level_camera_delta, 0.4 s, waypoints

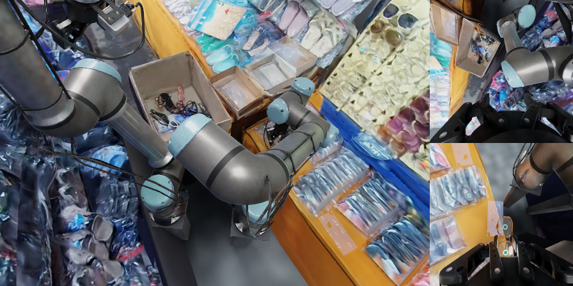R 266 895 533, -12 98 -14, -98 -14 -15, 39. L -305 354 505, -44 83 34, -55 5 -83, 88. Camera 1032, 0 86 51, 100 0 0

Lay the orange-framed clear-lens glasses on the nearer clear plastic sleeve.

R533543452499503500461 L500500500
